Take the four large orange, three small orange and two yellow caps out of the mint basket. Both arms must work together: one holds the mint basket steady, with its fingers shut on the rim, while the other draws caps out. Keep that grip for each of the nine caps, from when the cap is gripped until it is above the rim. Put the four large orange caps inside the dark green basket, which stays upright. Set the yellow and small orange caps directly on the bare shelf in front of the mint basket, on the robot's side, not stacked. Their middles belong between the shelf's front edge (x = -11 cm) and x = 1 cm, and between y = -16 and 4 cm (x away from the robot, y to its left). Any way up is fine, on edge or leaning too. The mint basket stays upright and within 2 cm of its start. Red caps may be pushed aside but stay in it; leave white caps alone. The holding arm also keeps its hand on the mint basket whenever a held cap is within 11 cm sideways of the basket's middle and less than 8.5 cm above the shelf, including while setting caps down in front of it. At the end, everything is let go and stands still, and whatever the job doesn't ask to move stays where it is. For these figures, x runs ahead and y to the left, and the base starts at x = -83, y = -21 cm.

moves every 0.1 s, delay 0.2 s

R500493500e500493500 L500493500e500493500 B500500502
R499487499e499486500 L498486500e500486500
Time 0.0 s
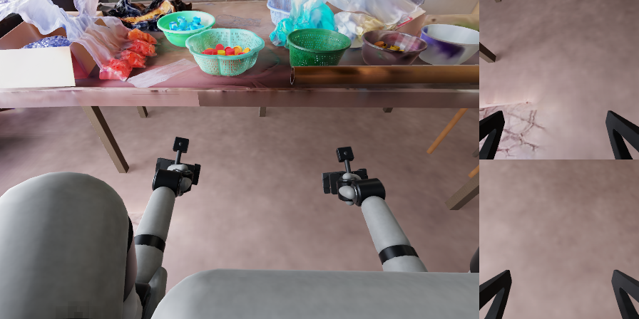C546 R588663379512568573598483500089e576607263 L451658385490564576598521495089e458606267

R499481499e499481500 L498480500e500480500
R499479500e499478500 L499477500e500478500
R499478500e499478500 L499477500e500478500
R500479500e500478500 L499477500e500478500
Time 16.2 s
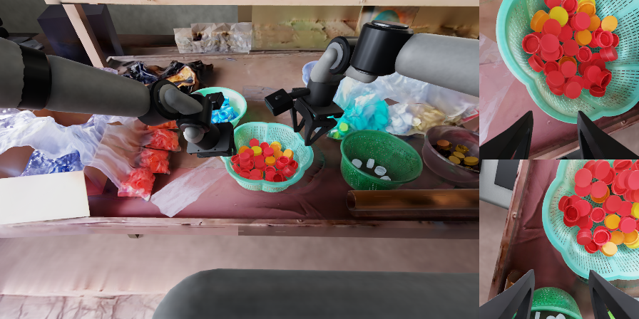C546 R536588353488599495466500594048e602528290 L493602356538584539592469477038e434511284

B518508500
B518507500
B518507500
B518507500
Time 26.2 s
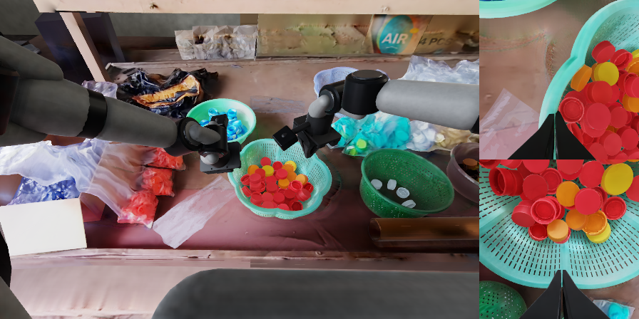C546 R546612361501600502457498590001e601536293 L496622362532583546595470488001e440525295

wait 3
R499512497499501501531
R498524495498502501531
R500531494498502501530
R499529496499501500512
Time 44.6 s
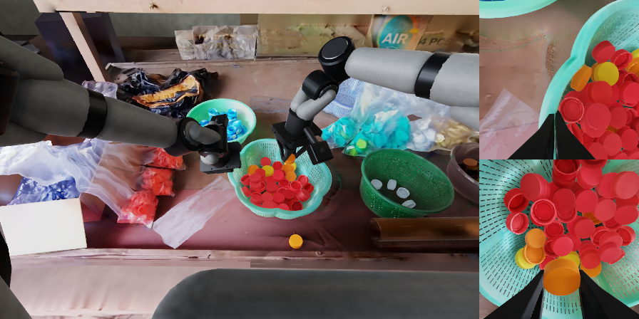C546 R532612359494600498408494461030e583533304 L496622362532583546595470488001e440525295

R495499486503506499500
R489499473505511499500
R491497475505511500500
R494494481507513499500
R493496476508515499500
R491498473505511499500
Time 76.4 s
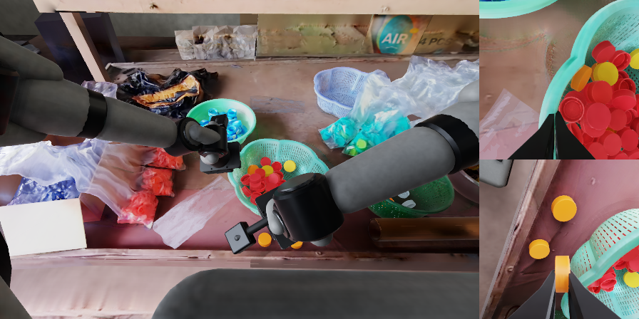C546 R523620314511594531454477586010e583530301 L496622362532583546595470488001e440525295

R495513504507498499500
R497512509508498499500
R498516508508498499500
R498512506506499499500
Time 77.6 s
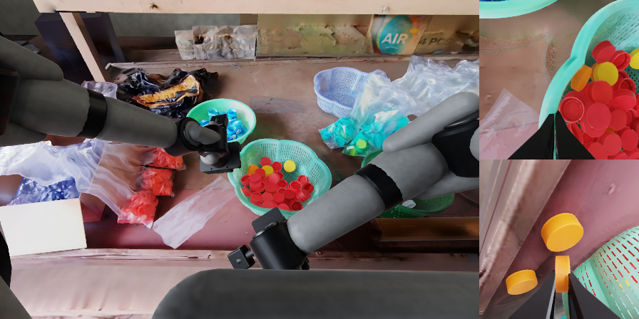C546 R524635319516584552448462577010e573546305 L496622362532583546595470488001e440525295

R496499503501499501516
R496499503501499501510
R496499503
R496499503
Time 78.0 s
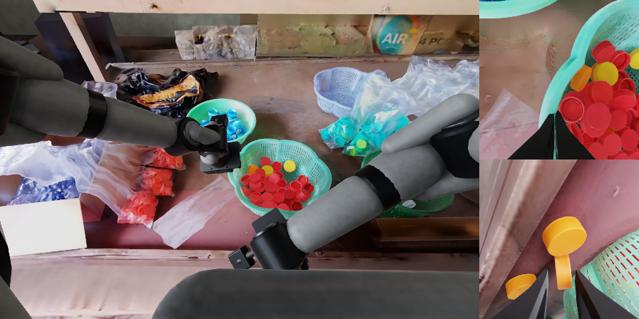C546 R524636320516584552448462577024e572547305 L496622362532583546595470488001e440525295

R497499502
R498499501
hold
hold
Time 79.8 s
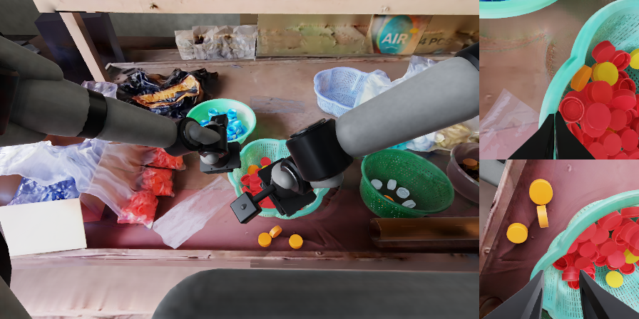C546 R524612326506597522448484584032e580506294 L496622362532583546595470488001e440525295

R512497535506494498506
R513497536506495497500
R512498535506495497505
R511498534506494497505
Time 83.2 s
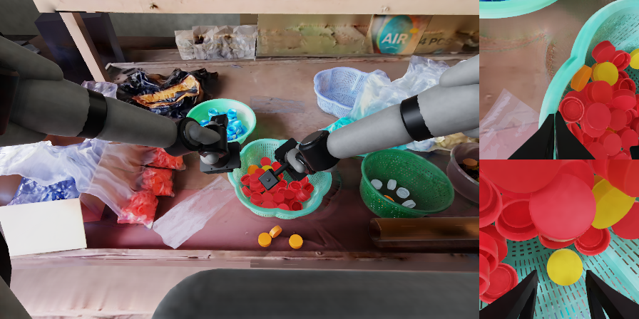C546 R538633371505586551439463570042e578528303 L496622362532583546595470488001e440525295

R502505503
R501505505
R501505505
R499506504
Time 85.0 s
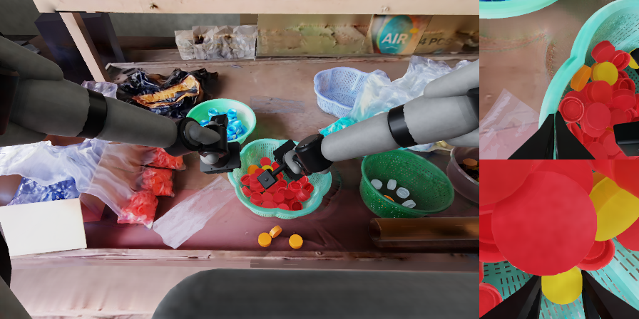C546 R538637375505585552440461570034e576532304 L496622362532583546595470488001e440525295

R497475487
R498459485
R503451487
R506448487
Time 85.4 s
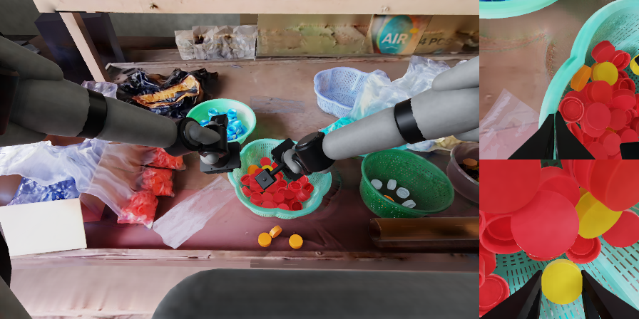C546 R535631371503586552440460569034e577528303 L496622362532583546595470488001e440525295

R504447487
R504468492
R505487498
R505501498
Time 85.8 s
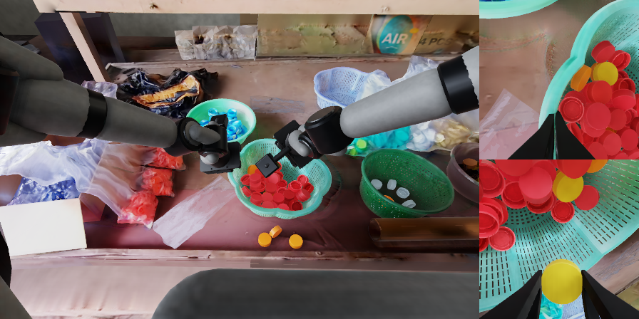C546 R535612366503585552440460569034e581514297 L496622362532583546595470488001e440525295

R504502497
R504501497
R504501497
R503500499
hold
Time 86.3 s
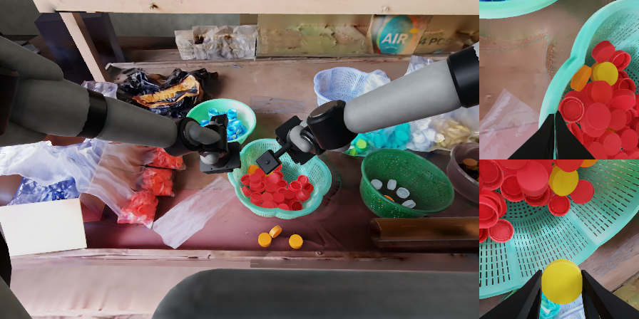C546 R536611366504585552440460569034e581511296 L496622362532583546595470488001e440525295

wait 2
R492499487498498497500
R484499475497495495500
R476499467496493495500
R473497468496493495500
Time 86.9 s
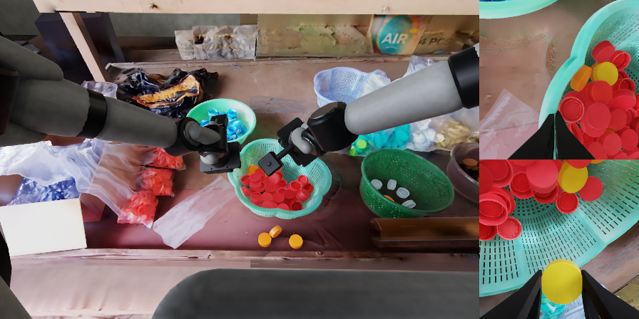C546 R536612363507586551439464571034e580511296 L496622362532583546595470488001e440525295

R477497469496493494500
R478498469496493494500
R477499469496493494500
R477499468496493494500
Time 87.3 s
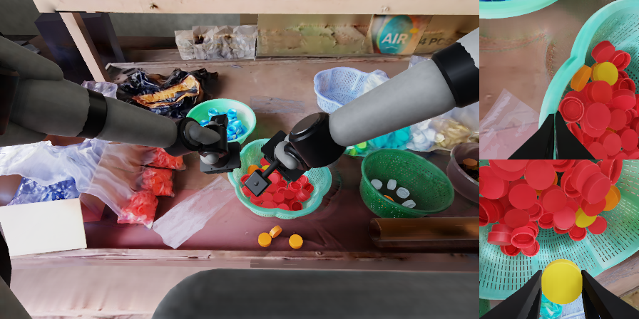C546 R527612350510588546431473567034e575507296 L496622362532583546595470488001e440525295

R477499468496493494500
R478499468496493494500
R478498468496493495500
R477498468496493495500
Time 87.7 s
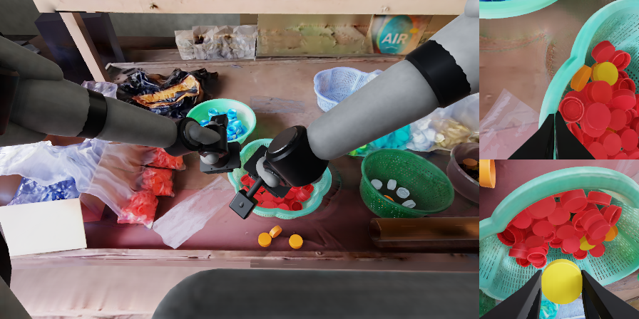C546 R519612338514590542424483562034e568505297 L496622362532583546595470488001e440525295

R477501468496493494500
R476503468497493494500
R477504467496493495500
R482516477497494497500e480515509
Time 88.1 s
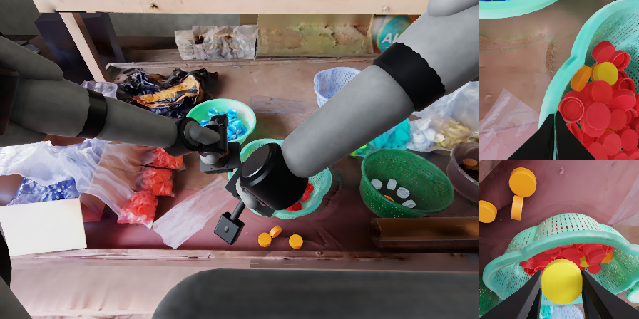C546 R512613326518591538418493557034e559504298 L496622362532583546595470488001e440525295

R489528488498496498500
R494534492498497498500
R495529499
R494524503
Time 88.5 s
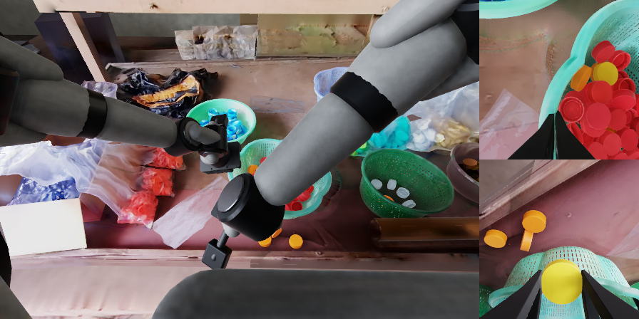C546 R507621318521591534415500552034e552510301 L496622362532583546595470488001e440525295

R497520505
R497515504
R495511504
R496509504
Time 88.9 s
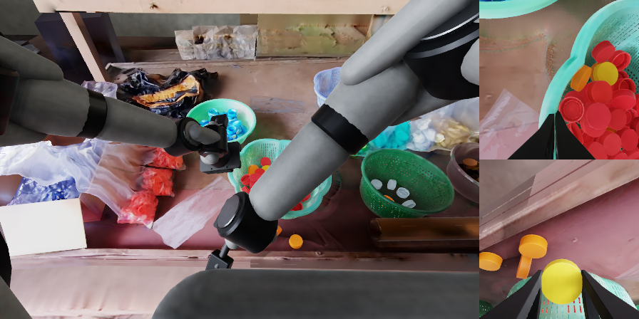C546 R507630318522592533415502552034e549518304 L496622362532583546595470488001e440525295

R497507504
R497506504
R496505505
R496506504
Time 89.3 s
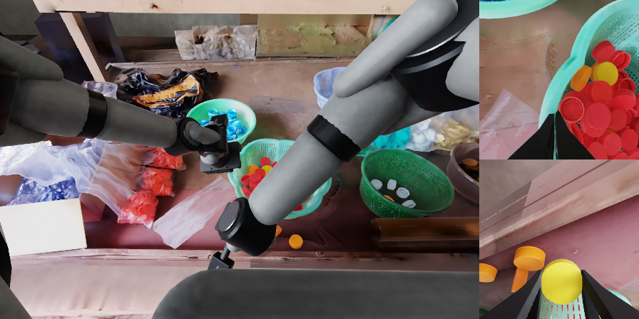C546 R508634319522592533415501552034e548522305 L496622362532583546595470488001e440525295

R497506504
R497504503
R495500503501498501514
R494499502501498501511e503503501
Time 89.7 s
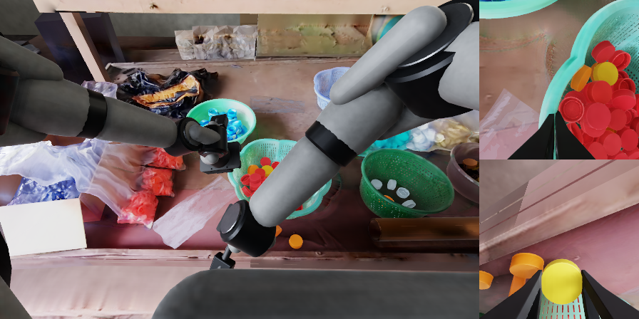C546 R508637320522591534415501552034e548524306 L496622362532583546595470488001e440525295

R495499502501498501506e503503501
R498499500
R498498502
R498498501
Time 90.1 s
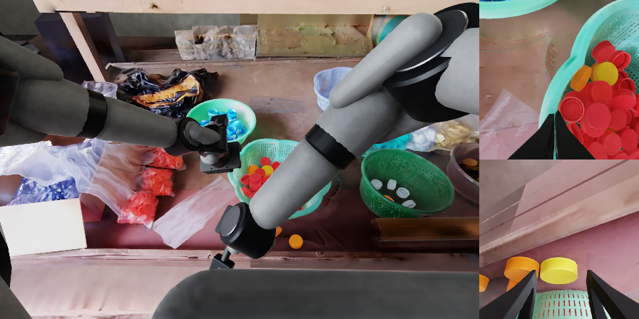C546 R507638320521591534414501551044e548525306 L496622362532583546595470488001e440525295

R498499500
R498498501
R499498501
hold
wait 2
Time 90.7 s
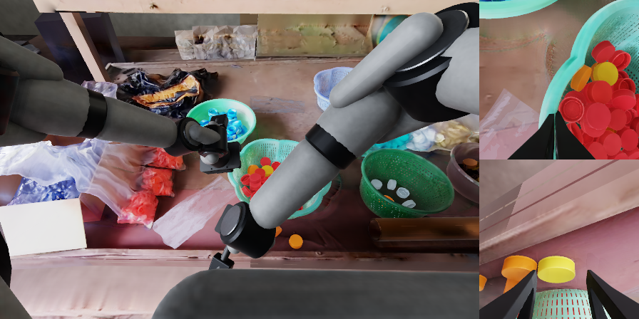C546 R507637320521591535414500550044e549525306 L496622362532583546595470488001e440525295

hold
R497478495
R493456490
R494444494500499500500
R504445500
R516462513497497499500
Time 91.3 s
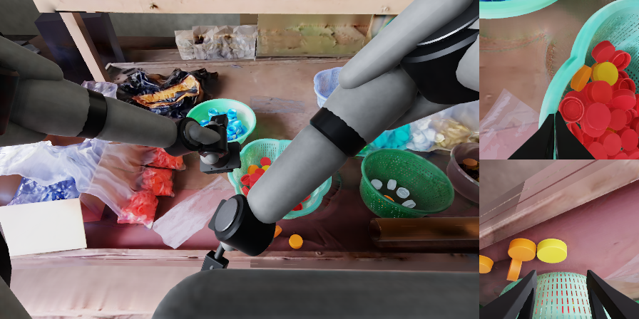C546 R503626318519592536413499549044e550517304 L496622362532583546595470488001e440525295

R521478522496493500500
R524485528497492500500
R524491531497492499500
R522495534497491500500
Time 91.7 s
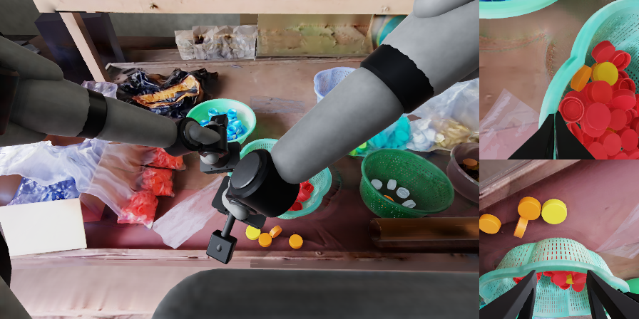C546 R508613322515593533409500542044e559503298 L496622362532583546595470488001e440525295

R524499533496491500500
R521499533496491501500
R517499535496490501500
R516499534496490501500
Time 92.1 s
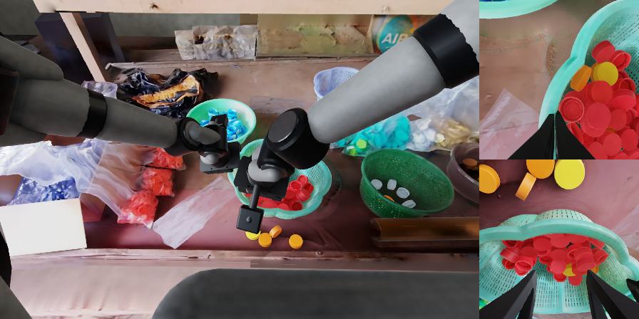C546 R516612334511595530404502529044e567500294 L496622362532583546595470488001e440525295

R511500533495489501495
R505500535495488502495
R504500534496489502494e502518512
R501507530495489501492e498523515
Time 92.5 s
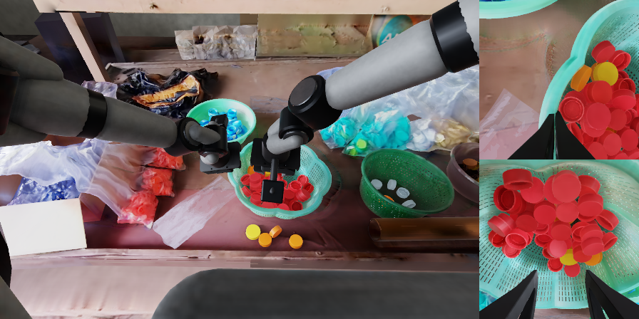C546 R522611349506597525401502513040e570503295 L496622362532583546595470488001e440525295

R499512528494489501493
R500513527495490501500
R497509514496494501500
R495513505498497501500
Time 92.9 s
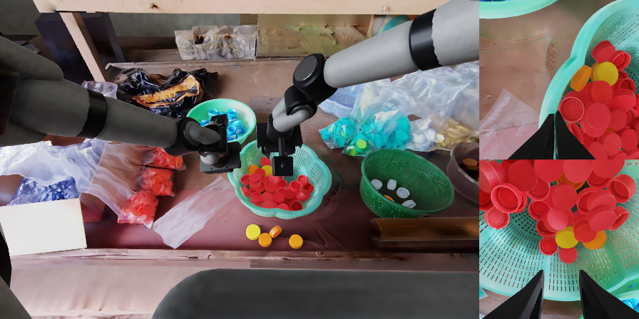C546 R524613363501598521400501498031e569511301 L496622362532583546595470488001e440525295

R495516502498497501500
R497517502
R498513502
R497510501
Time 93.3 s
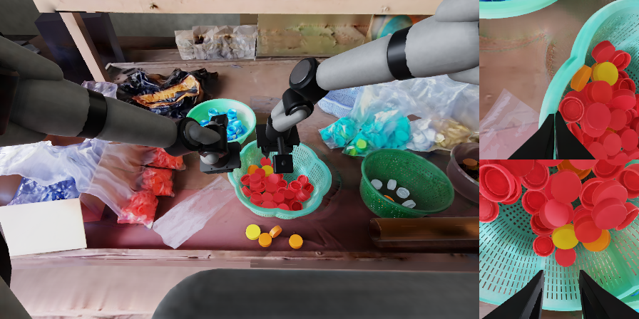C546 R523618367499598519400500494031e566517304 L496622362532583546595470488001e440525295

R497508501499498500500
R497506501
R498506501
R497507501
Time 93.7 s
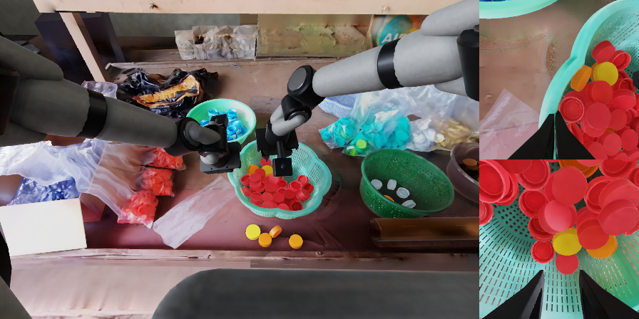C546 R524622368499598519400501493031e565521305 L496622362532583546595470488001e440525295

R498507501
R497504499
R497501498
R498499498
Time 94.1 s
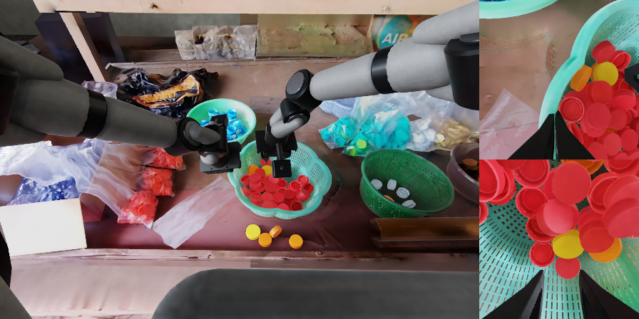C546 R523625369499598518400501492031e564523306 L496622362532583546595470488001e440525295

R498499498
R499499499
hold
hold
hold
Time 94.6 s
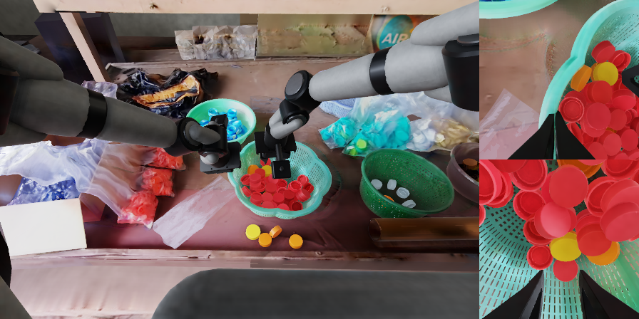C546 R523625369499598518400500492031e563524306 L496622362532583546595470488001e440525295

hold
R500501501499498500500
R500504502499497500500
R500507502500496500500
R499508500500496500500
R499508500500496500500
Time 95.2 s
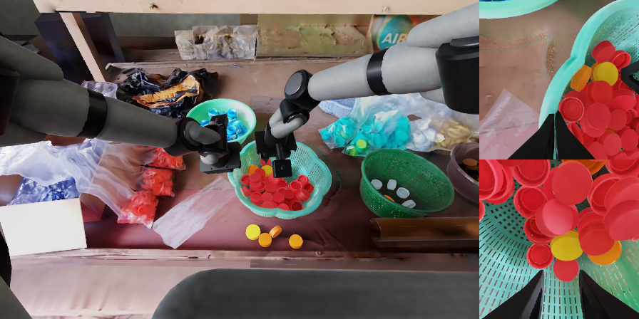C546 R523626370498598517401500489031e562525307 L496622362532583546595470488001e440525295

R500507501500496500500
R500506501500497500500
R500506501
R499506501
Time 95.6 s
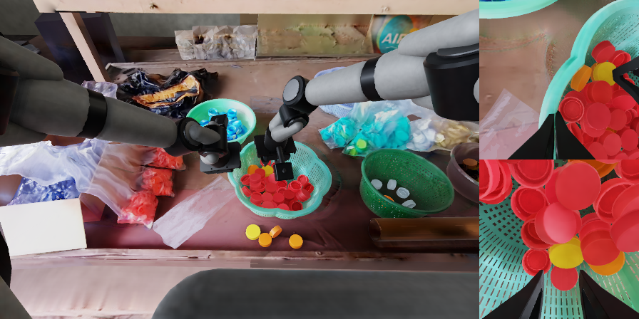C546 R523629370497598517401500484031e561527307 L496622362532583546595470488001e440525295

R499507500
R499507500
R499507501
R499505502
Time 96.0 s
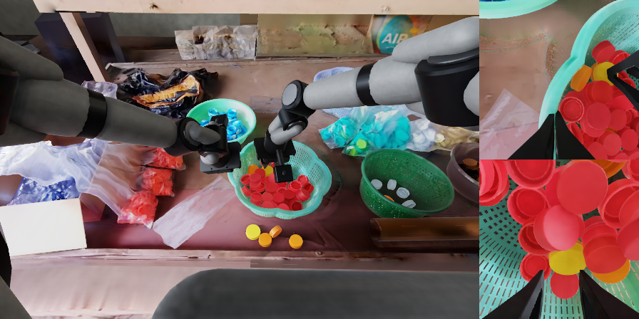C546 R523632371497598517401500483031e560529308 L496622362532583546595470488001e440525295

R498502500500499500505
R496500499500499500505
R495499499500499500512
R495500499500500500510
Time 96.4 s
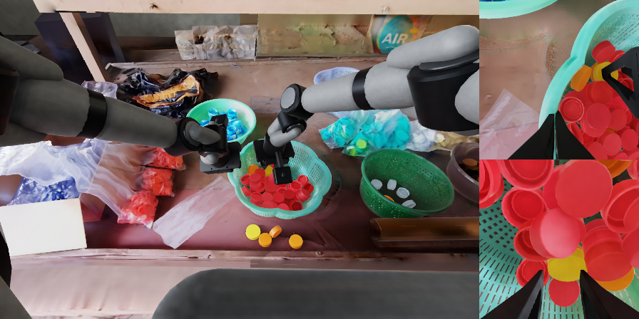C546 R522634371497598517402500483033e559531308 L496622362532583546595470488001e440525295

R497500499500500499506
hold
R500502500
R501505501
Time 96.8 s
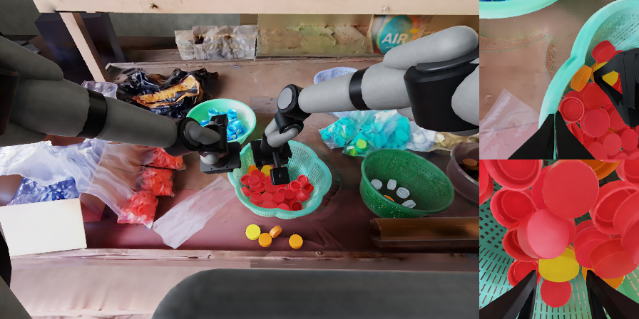C546 R521634371497598517402500482044e558531308 L496622362532583546595470488001e440525295

R501507501
R500507501
R499504500
hold
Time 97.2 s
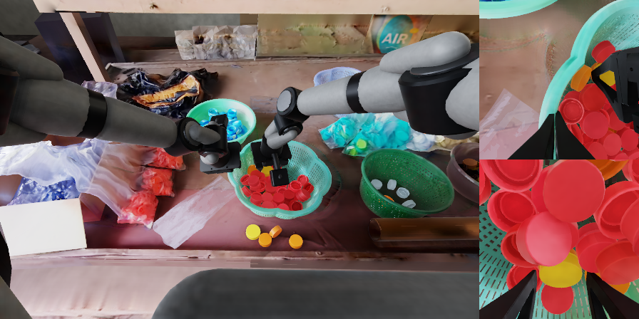C546 R521636371498598517402501482044e558533309 L496622362532583546595470488001e440525295

hold
hold
R500499500500500500495
R500499500500500500495
R499499500500500500492
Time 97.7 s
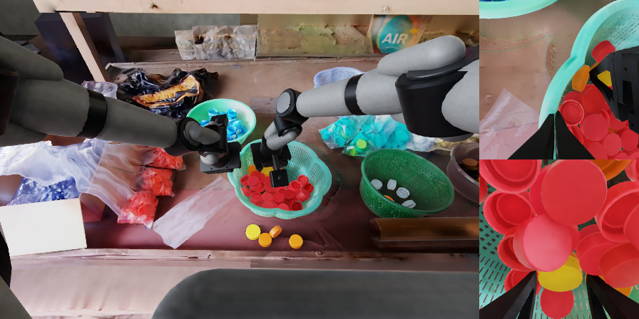C546 R521637371498598517402501482043e557534309 L496622362532583546595470488001e440525295

R499499500500500500492
R500499500500500500492
R500499500500500500492
R501499500500500500495
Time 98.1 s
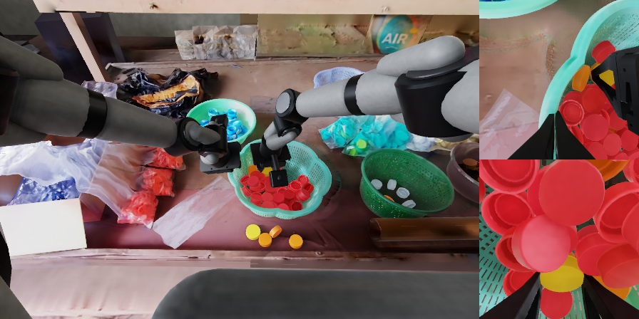C546 R521637371497598517402500482035e557534309 L496622362532583546595470488001e440525295

R501499500500500500495
R500487499500500500506
R499474497
R500459495
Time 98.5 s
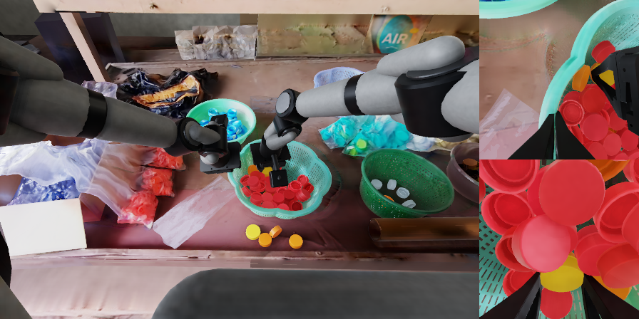C546 R520637371497598517402500482034e558532308 L496622362532583546595470488001e440525295

R504452497
R506449497
R505449497
R503469498
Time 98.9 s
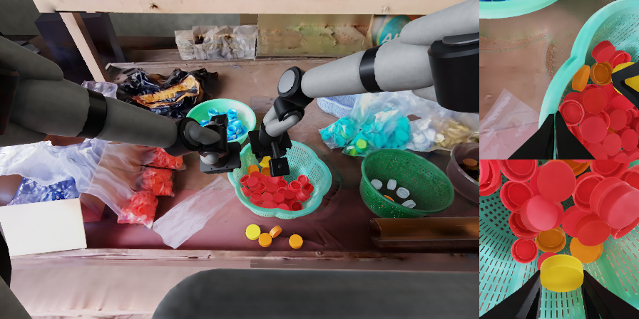C546 R519622369496598517402500481034e560523307 L496622362532583546595470488001e440525295

R503488500
R501500497
R501501497
R501500497
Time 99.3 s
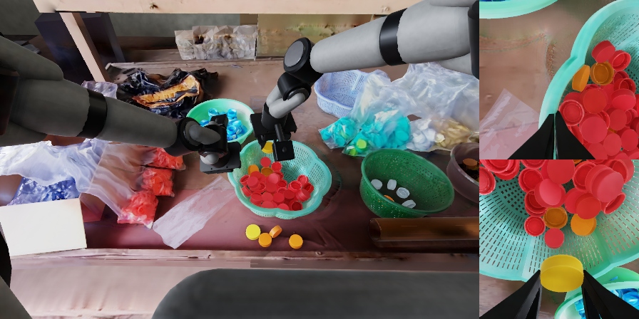C546 R520611369497598518402500482034e562515304 L496622362532583546595470488001e440525295

R501500497
R501500497
hold
hold
hold
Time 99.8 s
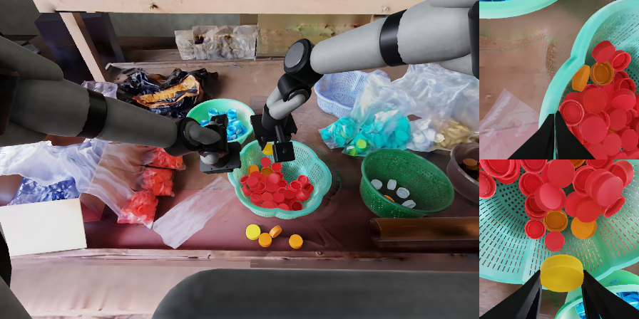C546 R520611369497598518402500482034e563515304 L496622362532583546595470488001e440525295

hold
R508499487499507501500
R516499474497514501500
R517498480498512500500
R517494485500512500500
R517496478500515501500
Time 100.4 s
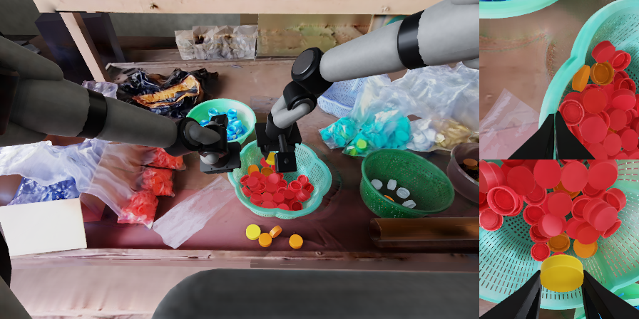C546 R523613360498599513400499492034e568512301 L496622362532583546595470488001e440525295

R514497479499512501500
R517496483499513500500
R518496479499515500500
R514497480499511501500
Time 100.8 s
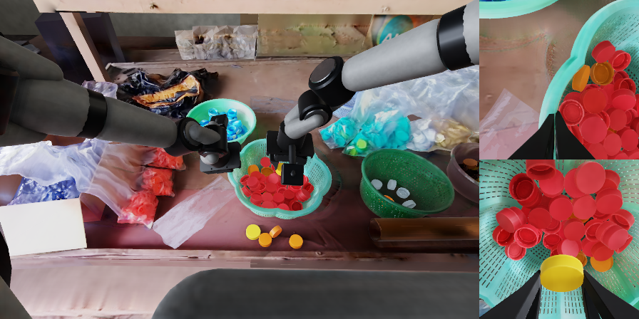C546 R529613351499599511400498510034e574507297 L496622362532583546595470488001e440525295

R515497481499512501500
R517497477499516501500
R515497480499512500500
R516497481499512500500e518494485
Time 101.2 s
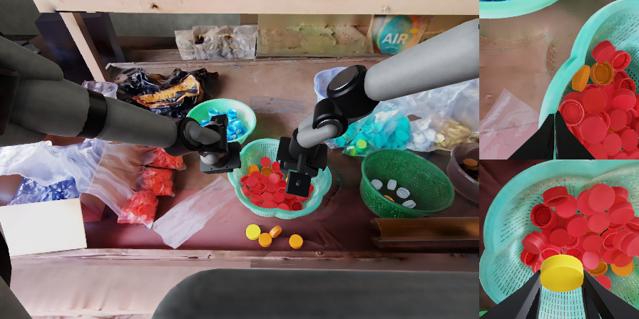C546 R535613341500600508404498528034e580503291 L496622362532583546595470488001e440525295

R517496478499515501500e521494481
R514497480499512501500
R516498481500513500500
R517497477499515500500
